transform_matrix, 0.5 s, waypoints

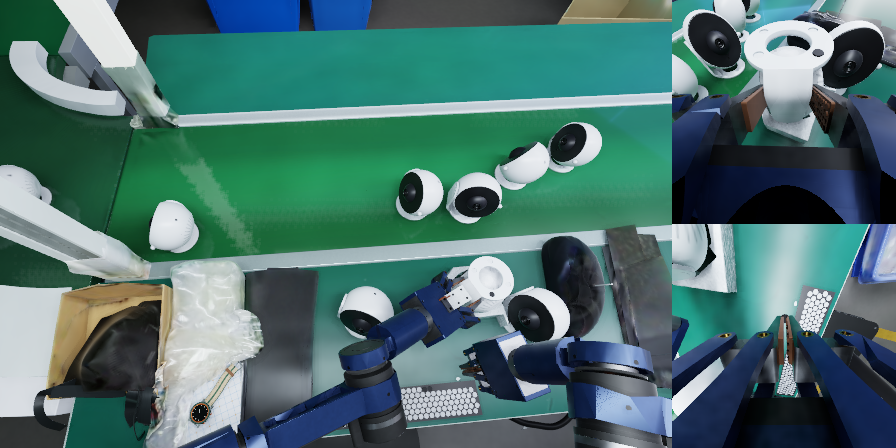R 364 -250 113, -2 3 -100, -96 -27 1, 3. L 500 -268 119, 35 -70 -63, -89 -46 1, 44. Camera 367 1 780, 40 -2 -92, -3 -100 1
right matrix: 0.270 -0.963 -0.019 0.364 -0.962 -0.270 0.033 -0.250 -0.037 0.009 -0.999 0.113; gripper: 0.003
left matrix: 0.294 -0.889 0.351 0.500 -0.552 -0.457 -0.697 -0.268 0.780 0.011 -0.625 0.119; gripper: 0.044

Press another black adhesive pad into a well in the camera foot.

right matrix: 0.268 -0.963 -0.026 0.460 -0.963 -0.269 0.030 -0.322 -0.036 0.017 -0.999 0.167; gripper: 0.001
left matrix: 0.295 -0.889 0.351 0.500 -0.551 -0.458 -0.697 -0.268 0.780 0.012 -0.625 0.119; gripper: 0.038
